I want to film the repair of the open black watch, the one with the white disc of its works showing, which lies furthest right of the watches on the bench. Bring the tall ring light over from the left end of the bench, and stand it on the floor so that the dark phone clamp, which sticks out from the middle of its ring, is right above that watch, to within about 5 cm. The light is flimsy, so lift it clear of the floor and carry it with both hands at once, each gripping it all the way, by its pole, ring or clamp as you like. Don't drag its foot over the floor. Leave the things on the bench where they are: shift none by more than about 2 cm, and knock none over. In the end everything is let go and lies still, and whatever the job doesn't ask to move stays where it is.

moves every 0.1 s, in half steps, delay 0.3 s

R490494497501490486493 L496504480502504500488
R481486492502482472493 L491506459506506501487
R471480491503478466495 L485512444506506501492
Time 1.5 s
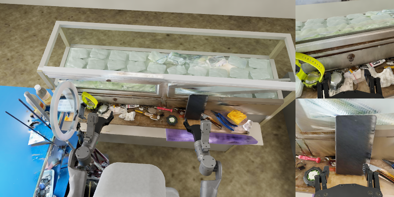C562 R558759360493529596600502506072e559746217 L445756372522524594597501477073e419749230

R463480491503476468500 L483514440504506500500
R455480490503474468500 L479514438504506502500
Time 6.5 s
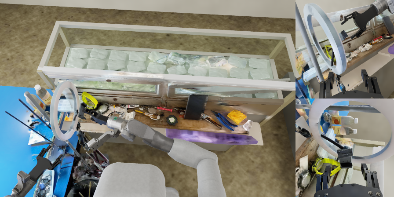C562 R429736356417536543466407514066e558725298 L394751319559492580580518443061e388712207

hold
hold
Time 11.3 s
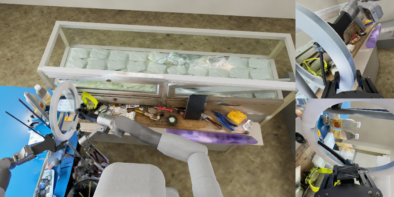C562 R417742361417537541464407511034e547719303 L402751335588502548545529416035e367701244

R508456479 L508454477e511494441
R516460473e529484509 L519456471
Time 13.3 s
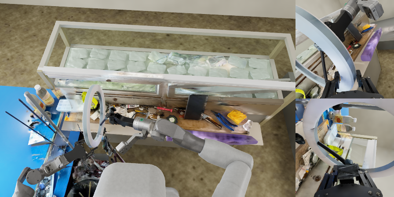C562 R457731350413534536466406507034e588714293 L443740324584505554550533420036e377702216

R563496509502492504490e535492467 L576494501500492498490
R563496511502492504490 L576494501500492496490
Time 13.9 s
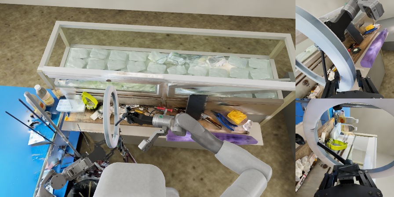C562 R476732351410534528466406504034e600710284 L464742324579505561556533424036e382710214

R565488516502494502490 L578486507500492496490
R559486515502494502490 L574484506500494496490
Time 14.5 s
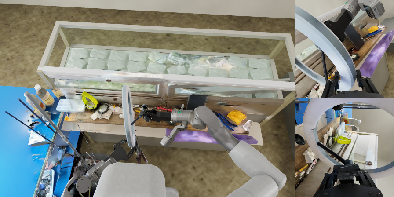C562 R495733353408535521465406501034e607705278 L485743326574505567562533429036e392725215

R561490511502496504490e507500489 L574488502502496496490
R545490512 L556488503
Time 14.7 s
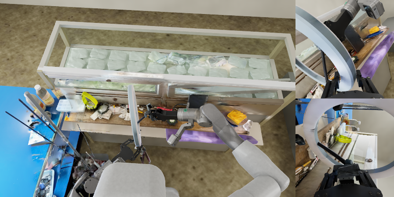C562 R501733354408534518465406501034e608704277 L492743326572505569564533431036e397730215

R543494510500498504490 L552490500502498496490
R547496508 L556494499
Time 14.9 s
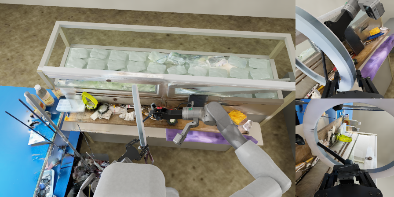C562 R507733354407534516465406499034e609703276 L498743327570505571566533432036e401734216

R537496509 L546492500
R532496507 L538492499502498498490
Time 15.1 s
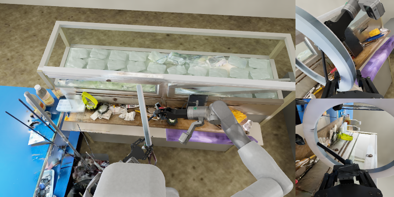C562 R512733355407534515465406499034e609703275 L503743327570505572567533433036e406737217

R530496507 L536492497
R528496506502500504490 L534492497
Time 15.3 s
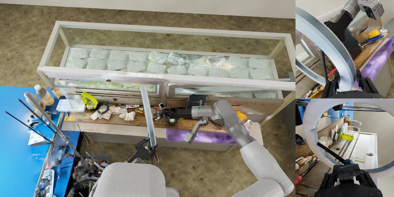C562 R516734355407534514465406499034e610703274 L508744327569504572567533433036e409740218

R520494506e504486500 L524492498
R516492505e506482501 L522490498
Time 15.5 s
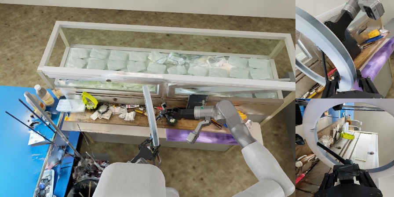C562 R519735355407534514465406499034e610703274 L511745327568505573568533434036e412741218

R516492505 L520490498
R516494505 L520490498
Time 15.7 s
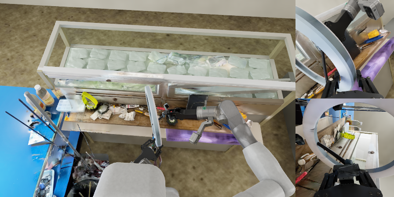C562 R521735355407534513466406498034e611703273 L514745327568505573568533434036e414742218

R516494505 L520492498
R512494505 L516490497
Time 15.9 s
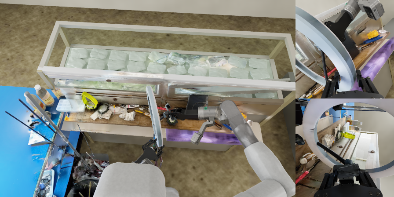C562 R523736355407534513466406498034e611701273 L515746327568504573568533434036e415743219

R510492505 L514490497
R509492507e504482502 L516490497
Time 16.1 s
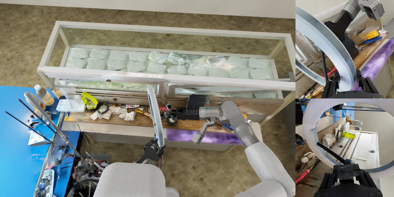C562 R524736355407534513466406498034e611701273 L516746327568504573568533434036e416743219

R507490507e504482504 L514488499
R503488506 L508486499
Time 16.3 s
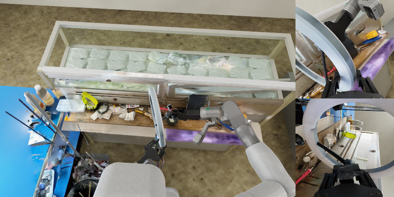C562 R525737354407534513466406498034e611701272 L517747327568504573568533434036e417744219

R501488506 L506486499
R501488506 L506486499
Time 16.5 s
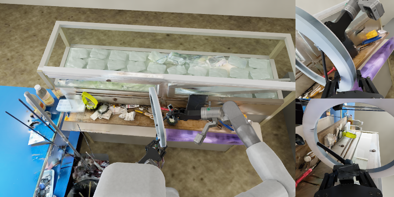C562 R526737354407534513466406498034e612700273 L518747327568504573568533434036e418744219

R501488506 L506486499
R501488506 L506486499
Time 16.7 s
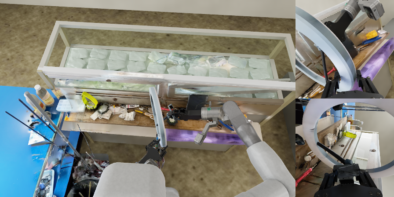C562 R526737355407534513466406498034e612699273 L519747327568504573568533434036e418744219

R501488506 L506486499
R499490506 L504488498
R500490504 L504488496
R500494504 L504492496
R500494504 L504492496
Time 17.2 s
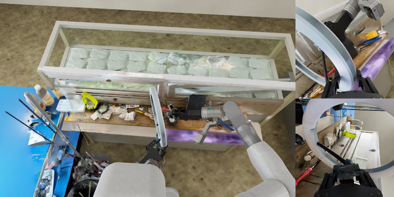C562 R526737355407534514466406498034e612699273 L519747327568504573568533435036e418744219

R500494504 L502494496
R500494504 L502494496
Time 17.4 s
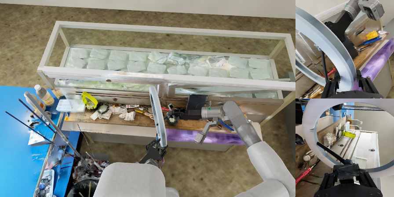C562 R526736355407533514466406498034e612699273 L519746327568504573568533435036e418744219

R508500503500504502490 L508500497500504498490
R516506501500506502490 L514506497500506498490
R514508501 L510506497
R506512503 L504510496
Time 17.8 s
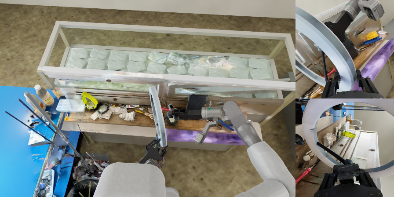C562 R527736355407533514466406498034e612699272 L519746327568504573568533435036e418744220

R502512502 L502512498
R500512504e502492504 L502512498
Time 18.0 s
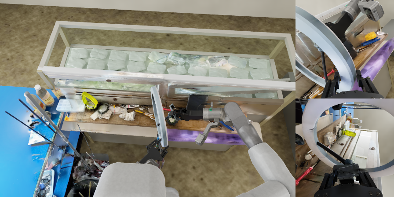C562 R528737355407533515467406499034e613699271 L520747327570503572567533433036e418745220

R500512504e502488504 L500512498
R500512504 L502512498
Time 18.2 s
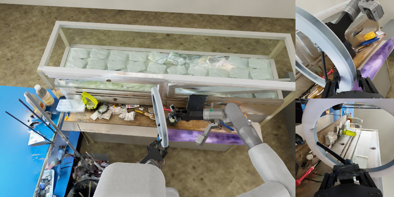C562 R528738354407532515467406499034e613699271 L520748327570503571567533433036e418745220

R502514502 L502514498
R502514502 L500514498
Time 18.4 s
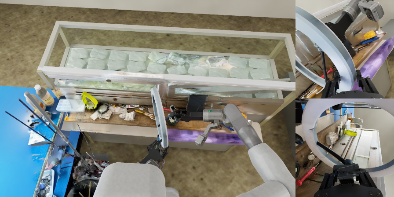C562 R528740354407532516467406500034e613698272 L520749327570504572567533433036e418745220

R500508502 L500508498
R500506504 L500506498
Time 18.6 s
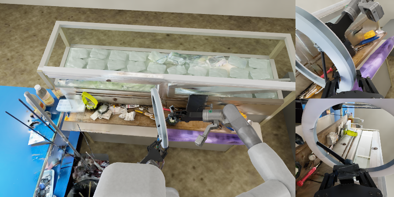C562 R528741354407532516467406499034e613698272 L520750327570503571567533433036e418745220

R502506502 L500506498
R502506502 L500506498
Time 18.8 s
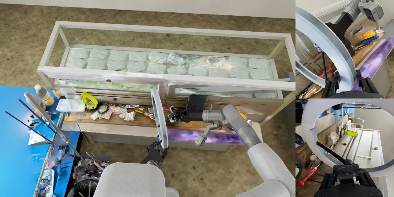C562 R528741354407532516467405499034e612698272 L520751327570503571567533433036e418745221

R502506502 L500504498
R502506502 L500504498
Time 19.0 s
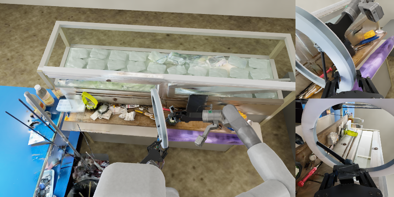C562 R528741355407532516468405499034e612698272 L520751327570503571567533433036e418745221

R502506502 L500504498
R502506502 L500504498
R502504502500502498532 L502504498500502502525
R502504502500502498532 L502504498500502502525
R502508496500500498527 L500506498498500500522
R501516490498498496508 L500508498498500502505
R501516490 L500510498
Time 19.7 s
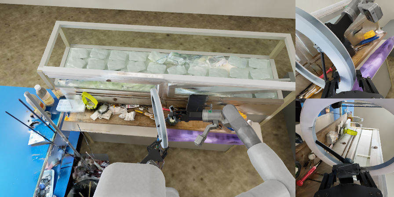C562 R528741356407531517468405499047e612698272 L521751327570502571567533433047e418745221

R501516490 L500510498
R501516490 L500508498
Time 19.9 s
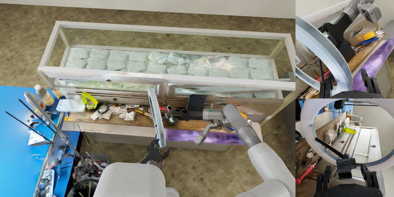C562 R528740356406531518469405498064e612698272 L521750327570502571567533433060e418745221

R507512491 L493508491
R515510489 L487508487
R535502485 L472510472
R548500484 L463510465
